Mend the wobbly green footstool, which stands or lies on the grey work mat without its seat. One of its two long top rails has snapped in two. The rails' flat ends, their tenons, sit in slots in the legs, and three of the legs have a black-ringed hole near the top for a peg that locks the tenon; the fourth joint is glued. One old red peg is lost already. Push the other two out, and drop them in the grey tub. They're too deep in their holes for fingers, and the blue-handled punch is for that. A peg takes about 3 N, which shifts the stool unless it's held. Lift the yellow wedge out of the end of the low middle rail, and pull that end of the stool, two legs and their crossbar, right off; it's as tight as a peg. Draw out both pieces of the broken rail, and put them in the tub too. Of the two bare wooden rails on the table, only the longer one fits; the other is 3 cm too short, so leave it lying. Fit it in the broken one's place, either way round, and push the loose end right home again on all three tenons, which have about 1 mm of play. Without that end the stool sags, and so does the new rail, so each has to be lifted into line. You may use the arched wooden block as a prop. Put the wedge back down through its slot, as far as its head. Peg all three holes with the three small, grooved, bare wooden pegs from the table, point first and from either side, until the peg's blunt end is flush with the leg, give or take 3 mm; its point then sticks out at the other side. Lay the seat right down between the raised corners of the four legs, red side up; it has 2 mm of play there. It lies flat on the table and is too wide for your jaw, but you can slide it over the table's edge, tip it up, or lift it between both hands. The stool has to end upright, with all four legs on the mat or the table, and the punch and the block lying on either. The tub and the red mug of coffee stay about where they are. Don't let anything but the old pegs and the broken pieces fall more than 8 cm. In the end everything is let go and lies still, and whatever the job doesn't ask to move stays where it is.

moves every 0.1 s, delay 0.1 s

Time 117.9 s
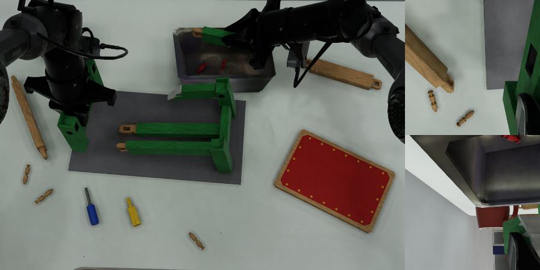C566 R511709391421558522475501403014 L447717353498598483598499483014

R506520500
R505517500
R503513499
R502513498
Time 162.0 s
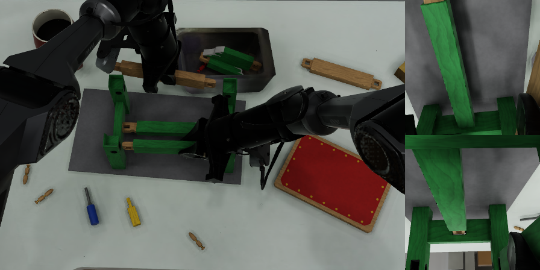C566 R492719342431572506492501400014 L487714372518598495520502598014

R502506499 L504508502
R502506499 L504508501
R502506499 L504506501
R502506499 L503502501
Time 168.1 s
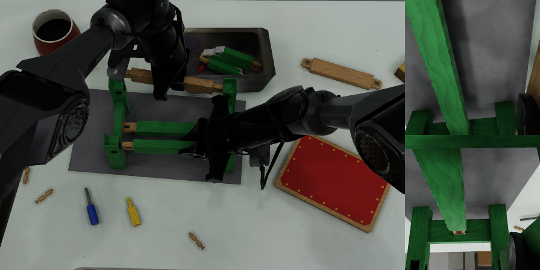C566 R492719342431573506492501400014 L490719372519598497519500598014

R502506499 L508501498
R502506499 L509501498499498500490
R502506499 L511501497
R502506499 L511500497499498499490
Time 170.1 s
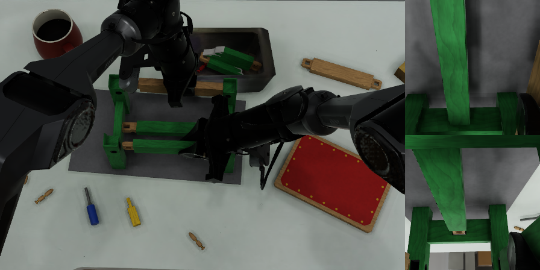C566 R492719342431573507492501400014 L494720369519598498507501600014

R502506499
R502506499
R503506499
R502506499
R502506499
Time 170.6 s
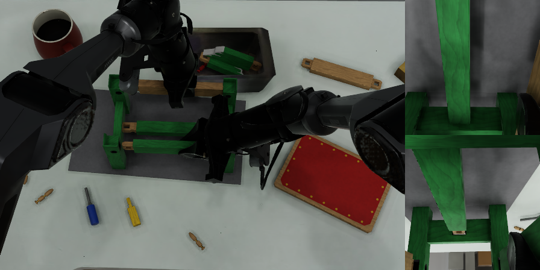C566 R492719342431573507492501400014 L494720369519598498505501600014

R502506499
R502506499
R502506499
R502506499
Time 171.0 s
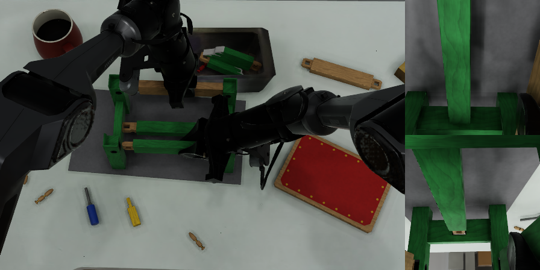C566 R492719342431573507492501400014 L494720369519598498504502600014

R502506499
R502506499
R502506499
R502506499 L498500500
R503506499 L496500500
R502506499 L495500500
R502506499 L494500500
R502506499 L494500500
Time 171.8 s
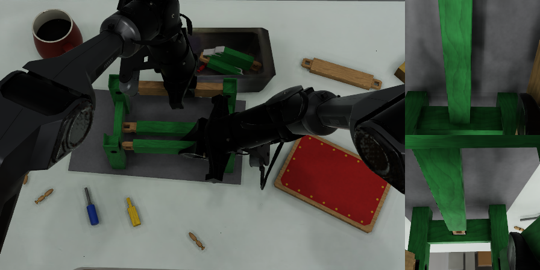C566 R492719342431573507492501400014 L494720369519598498504501600014

R502506499 L495500501
R502506499 L495500501
R502506499 L495499502
R502506499 L495500502
R502506499 L496500501
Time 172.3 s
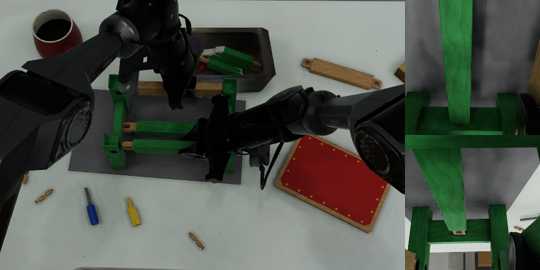C566 R492719342432573507492501400014 L494720369519598498504501600014

R502506499 L497500501
R502506499
R503506499
R503506499
R502506499
R502506499
R502506499
R503506499 L499500500
R502506499 L497499500
R502506499 L496499500
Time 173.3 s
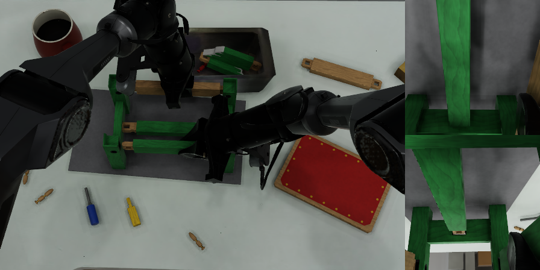C566 R492719342432573507492501400014 L493720369519598498504501600014

R502506499 L496500499
R503506499 L497500500
R503506499 L497500499
R503506499
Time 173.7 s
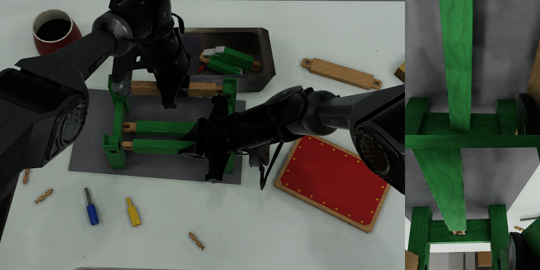C566 R492719342432573507491501400014 L491720369519598498503502600014

R503505499
R503505499
R503506499
R503506499
R503505499
R503505499
R503506499
R503506499
R503505499
R503505499
R503506499
R503505499
R503505499 L500500500500500500521
R503505499 L500500500500500500521
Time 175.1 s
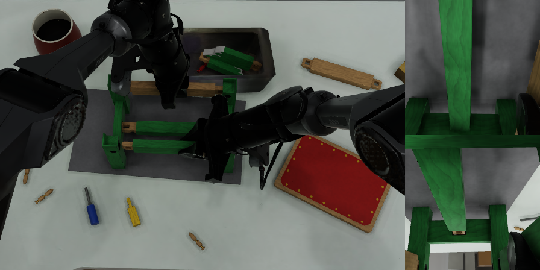C566 R492719342432573507492501400014 L491720369519598498504501600016

R503505499 L500500500500500501515
R503505499 L501502499
R503505499 L501502499
R503505499 L501502499
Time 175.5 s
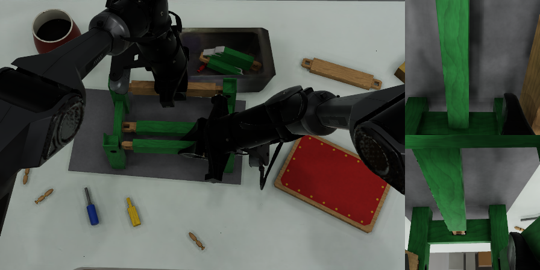C566 R492719342432573507491501400014 L491719369520598499504500600033

R503505499 L501502499
R503505499 L498491499499500500500
R503505499 L495479499
R503505499 L491470500500501499500
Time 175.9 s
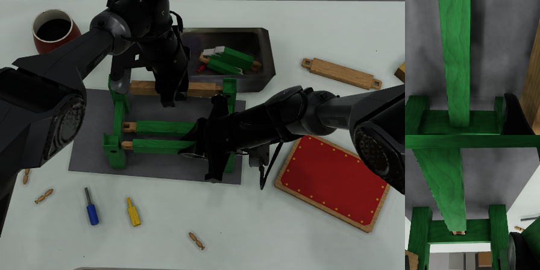C566 R492719342432573507491501400014 L491718369519598498504501600033

R503505499 L488465501502502499500
R503505499 L487471499504510502500
R503505499 L488480496504517504500
R503505499 L486487494505523506500
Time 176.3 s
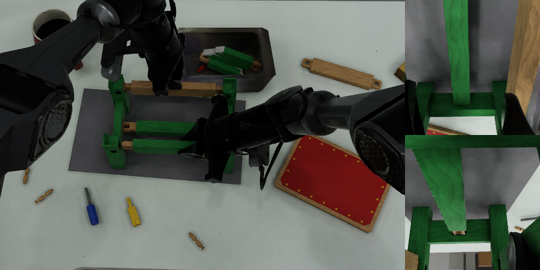C566 R492719342432573507491501400014 L489708369519598500509499600033

R503505499 L485490492506525507500
R503505499 L483492492506525507500
R503505499 L483493493506525506500
R503505499 L482495494507525506500
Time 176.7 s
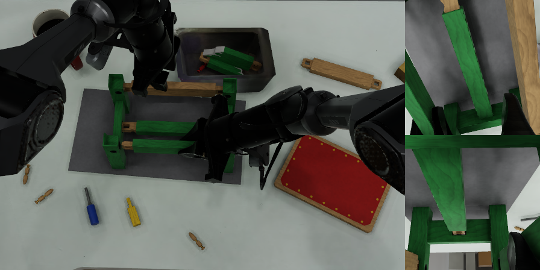C566 R492719342432573507491501400014 L484705367513599500534496594033

R503505499 L481496495507525506500
R503505499 L481497496508524505500
R503505499 L481498497508524505500
R503505499 L481499497508524505500
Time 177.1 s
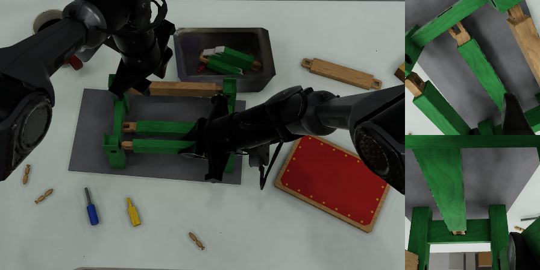C566 R492719342432573507491501400014 L478704363507600503559493581033

R503505499 L480500498508524506500
R503505499 L480501498508525506500
R503505499 L481502498508525505500
R503505499 L481503498508525505500
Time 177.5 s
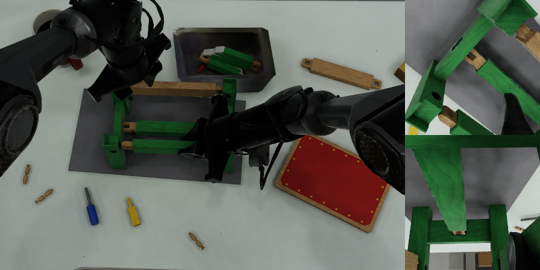C566 R492719342432573507491501400014 L473704361503600508579493561033

R503505499 L482504498508524505500
R503505499 L482506498508524505500
R503505499 L483507498509524505500
R503505499 L488504501507517503500
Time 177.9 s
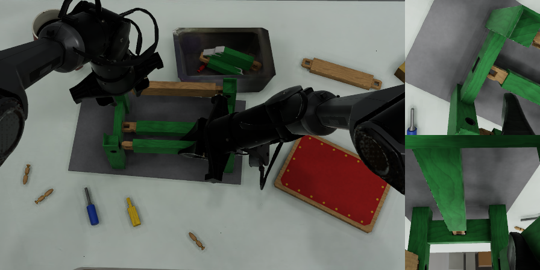C566 R492719342432573507491501400014 L467706359501599514592494538033

R503505499 L490504502506516503500
R503505499 L492504502506515503500
R503505499 L491505501506515503500
R503505499 L493503501504510502500
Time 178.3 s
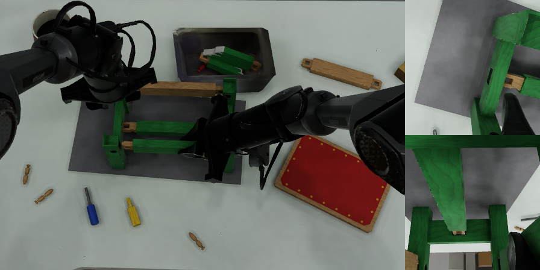C566 R492719342432573507491501400014 L464709358501598519598496520033

R503505499 L494503502504510502500
R503505499 L495504502504510502500
R503505499 L494505502505512502500
R503505499 L494506501505512502500
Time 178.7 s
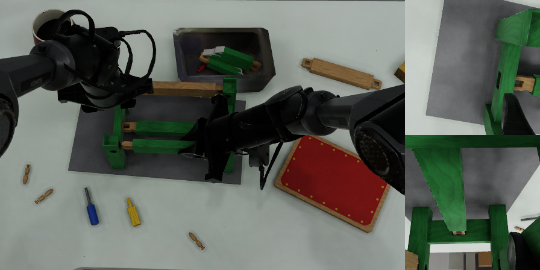C566 R492719342432573507491501400014 L463710358500598521600498509033

R503505499 L495503502504509501500
R503505499 L497500503503505501500
R503505499 L498498503502502500500
R503505499 L498498503
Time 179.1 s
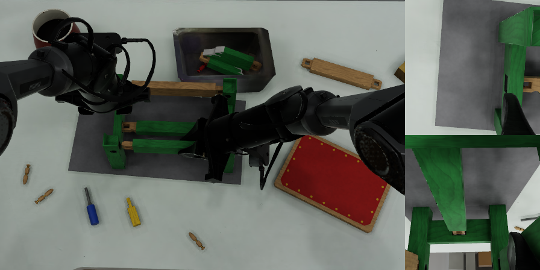C566 R492719342432573507491501400014 L462712358500597523600500500033

R503505499 L499498502
R503505499 L499498502
R503505499 L499499502
R503505499
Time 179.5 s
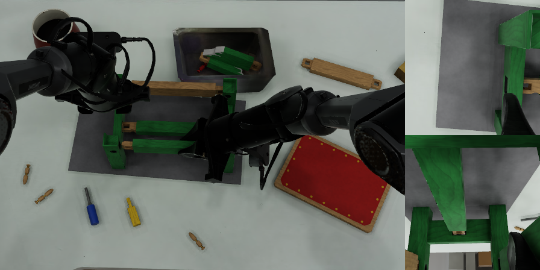C566 R492719342432573507491501400014 L462712358501597524600499500033

R503505499
R503505499
R503505499
R503505499
R503505499
R503505499 L501509503
R503505499 L501519507
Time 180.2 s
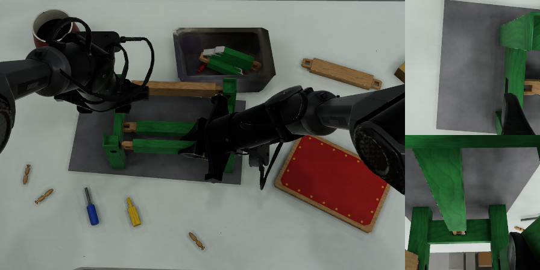C566 R492719342432573507491501400014 L462712358501597525600499500033

R503505499 L502527510
R503505499 L502530510
R503505499 L502523509
R503505499 L502519508
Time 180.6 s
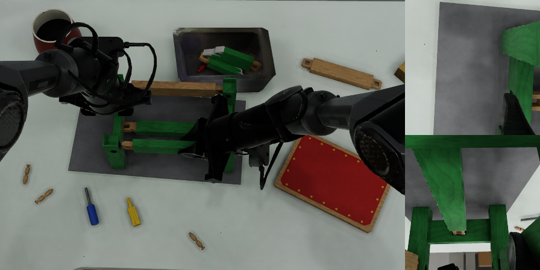C566 R492719342432573507491501400014 L462719360501597525600499498033

R503505499 L502516508
R503505499 L502515507
R503505499 L501513506501500500500
R503505499 L501512505
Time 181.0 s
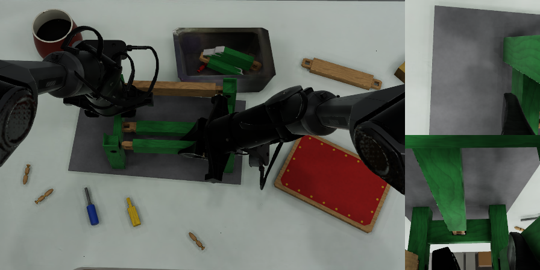C566 R492719342432573507491501400014 L462723362501597525600499498033

R503505499 L501510504
R503505499 L501510504
R503505499 L501510504
R503505499 L501509504
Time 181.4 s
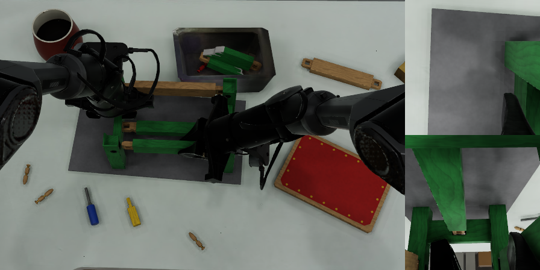C566 R492719342432573507491501400014 L462726363501597526600499497033

R503505499 L501508503
R503505499 L501505503
R503505499 L501504502
R503505499 L501503502499499500466
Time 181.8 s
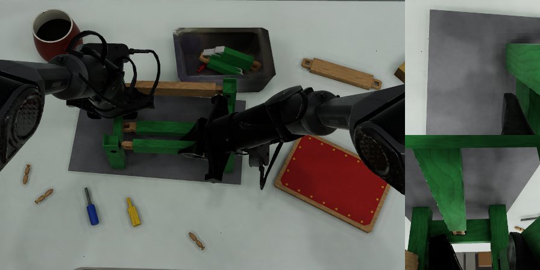C566 R492719342432573507491501400014 L462727363501597526600499497033

R503505499 L501504502499499500466
R503505499 L500504501499499500481
R503505499 L500504500499499500486
R503505499 L500504500499499500486
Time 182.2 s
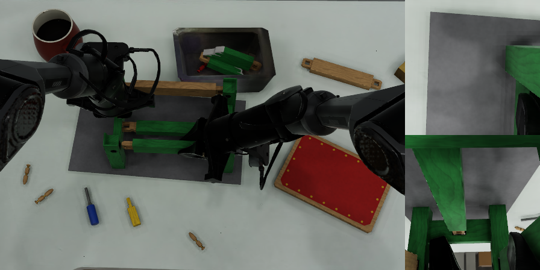C566 R492719342432573507491501400014 L462727364501597526600499498014

R502505499 L500504500500499500486
R502505498 L500503500
R502504498 L501503500
R502505498 L501503500
R502505498 L501503500
R503505499 L501503500
R503505499 L501503500
R502505498 L501503500
R502505498 L501503500
R502505498 L501503500
R502505499 L501503500
R502505498 L501503500
R502504498 L501503500
R503505499 L501503500
R503503500 L501502500500501499490
R502502501499500500490 L502501500
R501501500 L502500501500503499490
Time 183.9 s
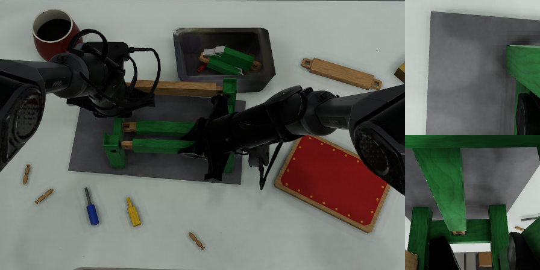C566 R492719342432573507491501400014 L462727364501597525600500498014

R500500500499500501490 L503499501500504498490
R498499498499499502490 L506498501500503498490
R496498496499498502490 L510498501501503498490
R496497495499497502490 L513497501502502498490
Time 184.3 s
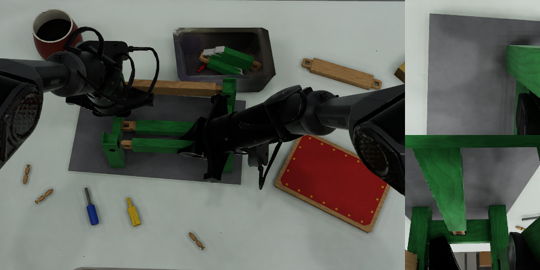C566 R492719342432573507491501400014 L462727364502597525600499497014

R495497494499497503490 L515497502503502498490
R494496493499496503490 L518496503503502497490
R492494493499496504490 L520496504504502497490
R493495493499496504490 L523496503504502497490
R494495494499496503490 L525495503504502496490
R494495495499496503490 L527495503503503496490
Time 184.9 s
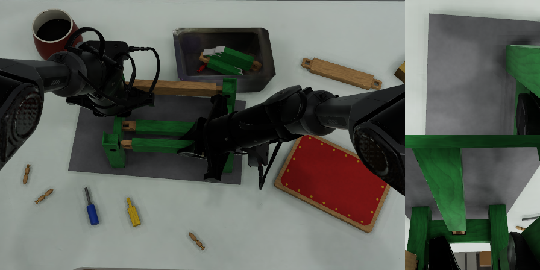C566 R492719342432573507491501400014 L463727364502597525600498497014

R494495494499496503490 L526495503503503497490
R494495494499497504490 L525495503503501497490
R495496494499496504490 L523495502503501497490
R495496494500496503490 L522495502502501497490
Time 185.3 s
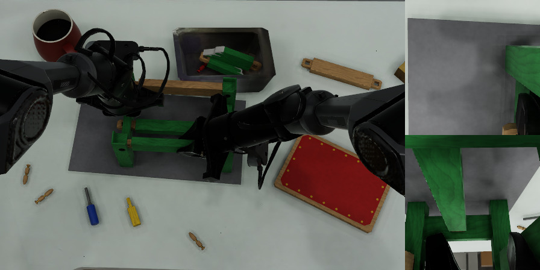C566 R491719342432573507490500401014 L467727364504597526600498495014

R495496493500495503490 L521495501502501497490
R495496493500495503490 L518495501502501498490
R495496493499496503490 L518496501502500497490
R495496493499496503490 L518496501502500497490
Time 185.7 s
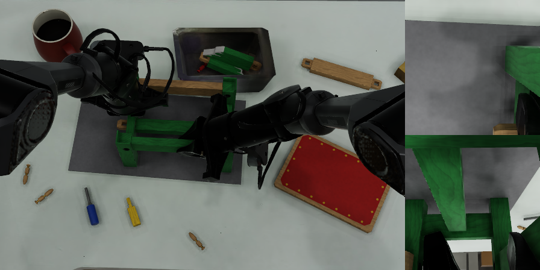C566 R491719342432573507490501401014 L469727365504597526600498494014

R495496494499496503490 L519496501503500497490
R498498495499497502490 L516497500502500498490
R500500496499498501490 L514498499
R502502497 L512499499501500498490
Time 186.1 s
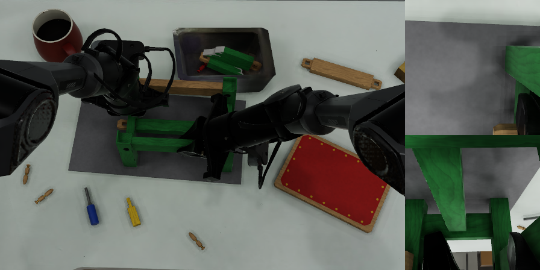C566 R491719343432573507490501400014 L469727365503597526600499494014

R503503498499500500490 L510500498500500499490
R504505498 L508501497
R506507498499500499490 L507501497499500500490
R506506498 L507501497
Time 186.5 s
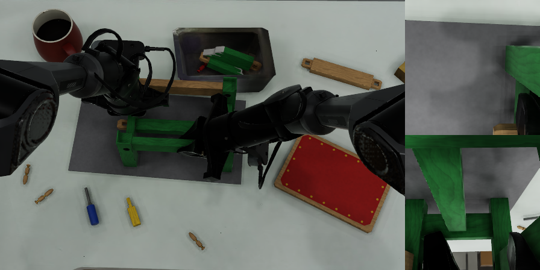C566 R492719343432573507490501400014 L469727365503597526600499495014

R505506498 L507501497
R505506498 L507501497
R505506498 L507501497
R505506498 L507501497
R505506498 L507501497
R505506498 L507501497
R505506498 L507501497
R505506498 L507501497
R505506498 L507501497
R505506498 L507501497
R505506498 L507501497
R505506498 L507501497
R505506498 L507501497500500499519
R505506498 L507501497500500499519
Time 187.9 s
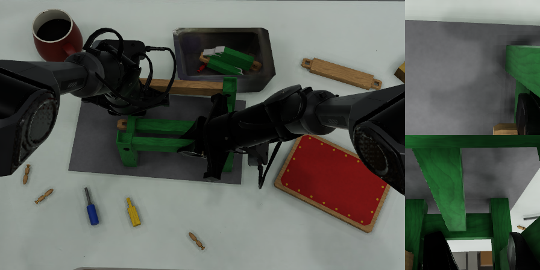C566 R492719343432573507490501400014 L469727365502597525600499495015

R505506498 L506501497500500499515
R505506498 L500496500
R505506498 L498496501
R505506498 L498496501
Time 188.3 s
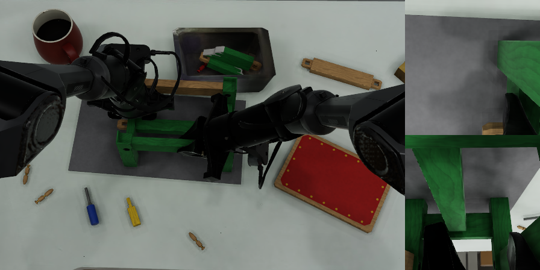C566 R492719343432573507490501400014 L471728364503597525600498494032

R505506498 L498496500
R505506498 L498496500
R505506498 L498497500
R505506498 L498486498
R505506498 L498476495
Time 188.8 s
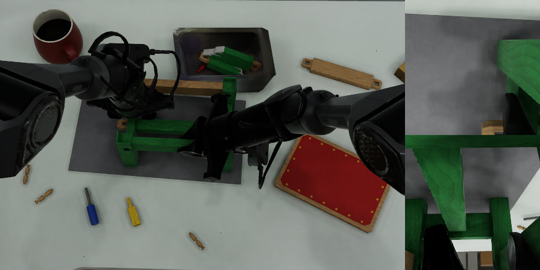C566 R492719343432573507490501400014 L471727363503597525600498495032

R505506498 L496468493500501501500
R505506498 L495466491
R505506498 L493468488498501503500
R505506498 L493469487497501503500
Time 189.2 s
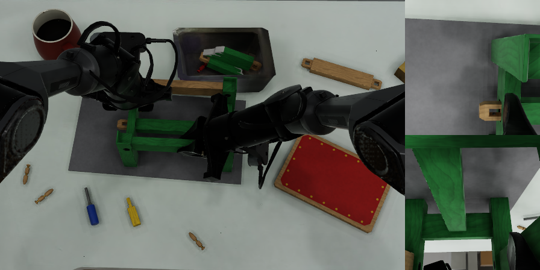C566 R492719343432573507490501400014 L470717363504596527600497495032

R505506498 L495469475497501501500
R505506498 L498469464497502499500
R505506498 L501480456496499495500
R505506498 L503490453496497492500
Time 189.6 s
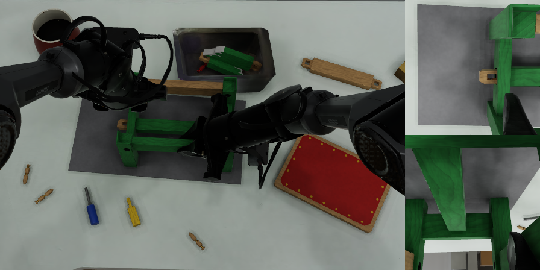C566 R492719343432573507490501400014 L470705355505597525600496495032

R505506498 L504497454496495489500
R505506498 L506502456497492487500
R505506498 L507505458498489486500
R505506498 L506505469499490489500
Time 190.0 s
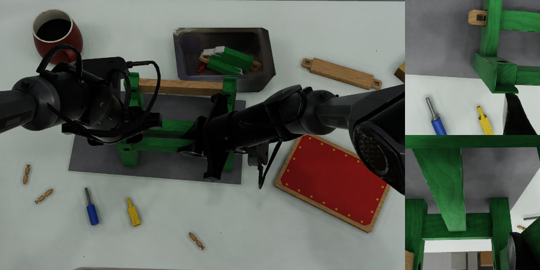C566 R492719343432573507490501400014 L470704339515596522599484502032

R505506498 L505508470500487490500
R505506498 L506511468501485490500
R505506498 L504511473501487493500
R505506498 L503515473502487496500
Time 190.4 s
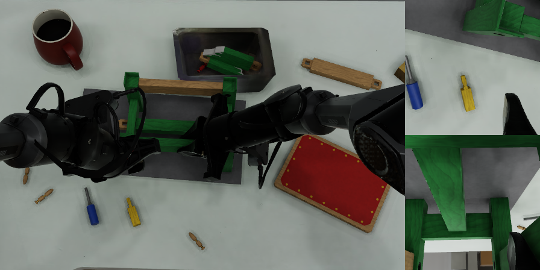C566 R492719343432573507490501400014 L472706328523594524595473518032

R505506498 L504518473504486498500
R505506498 L503515477504488499500
R505506498 L502520478505488504500
R505506498 L500527476507489510500
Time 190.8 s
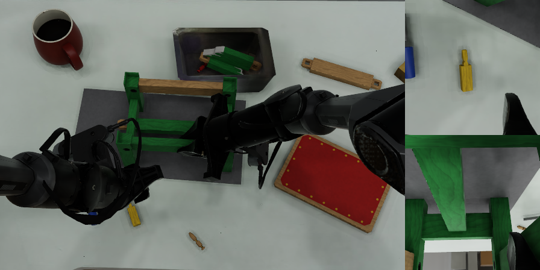C566 R492719343432573507490501400014 L474710320522592531590469529032

R505506498 L498531476510492516500
R505506498 L495531479512494519500
R505506498 L495527486514497521500
R505506498 L495525489515498521500
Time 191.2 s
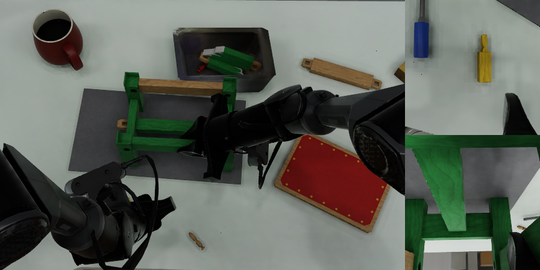C566 R492719343432573507490501400014 L474719312505590543592479533032

R505506498 L496521495517498520500
R505506498 L497519497517498519500
R505506498 L496519500515498517500
R505506498 L495518502513498514500
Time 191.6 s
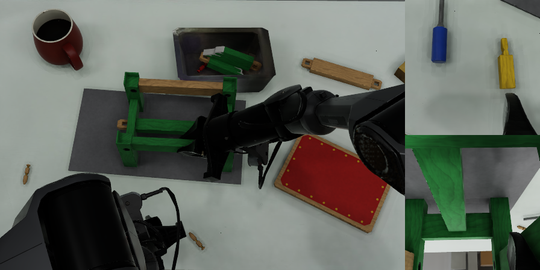C566 R492719343432573507490501400014 L474726310486580559594493532032

R505506498 L495514502509498510500
R505506498 L495511505505499506500
R505506498 L496509506502500503500
R505506498 L495509507
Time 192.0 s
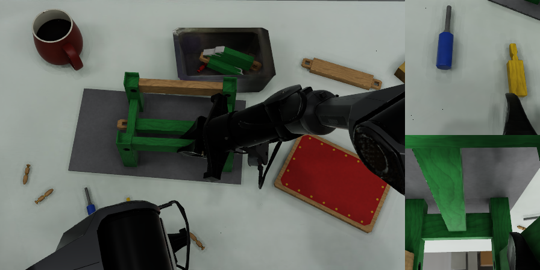C566 R492719343432573507490501400014 L473729311478572566594499534032

R505506498 L495510507
R505506498 L496510508
R505506498 L497510508
R505506498 L498507506
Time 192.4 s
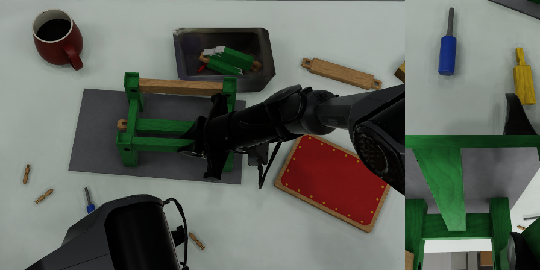C566 R492719343432573507490501400014 L471731312477572566594499534032

R505506498 L499505504
R505506498 L499504503
R505506498 L499504502
R505506498 L498504502
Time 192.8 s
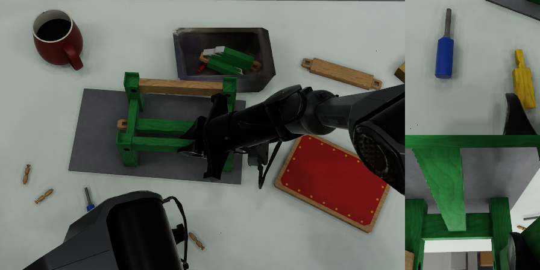C566 R492719343432573507490501400014 L471732313477572566594499533032

R505506498 L498504502
R505506498 L499503501
R505506498 L500502501
R505506498
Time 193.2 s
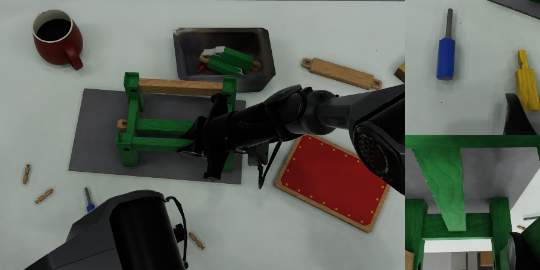C566 R492719343432573507490501400014 L471733314477572566594500533032

R505506498
R505506498
R505506498
R505506498
R505506498 L499503503500498500500
R505506498 L499507505500497500500
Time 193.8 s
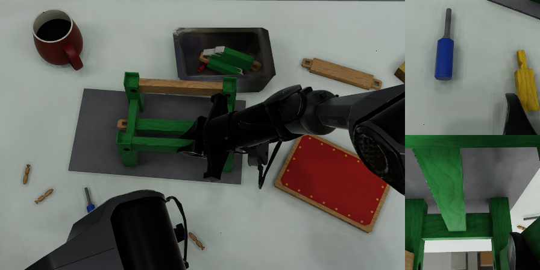C566 R492719343432573507490501400014 L471733314477572566594500533032

R505506498 L499508507
R505506498 L498508506
R505506498 L498507506
R505506498 L499505505
